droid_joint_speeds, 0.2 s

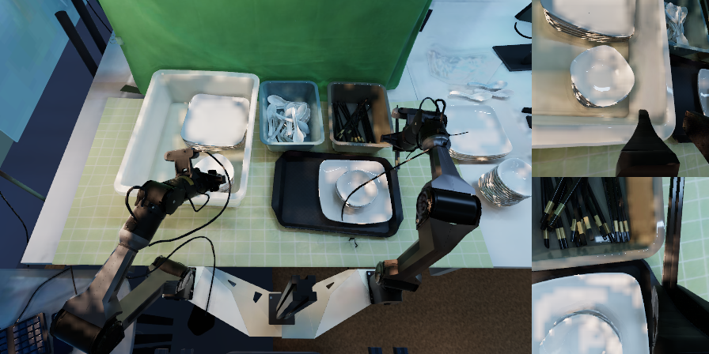R joints -10 99 -80 -1 57 -2, 398 -373 147, 30 -10 -95, -14 -99 6, 11. L joints -21 51 -48 -5 50 -24, 231 197 228, 60 -30 -74, -4 -94 34, 39. Camera -136 46 925, 47 1 -88, 2 -100 0

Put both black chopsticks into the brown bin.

[0.55, 0.84, -1.30, -0.30, 0.41, 0.97, 1.00, 0.00, 0.00, 0.00, 0.00, 0.00, 0.00, 0.60]
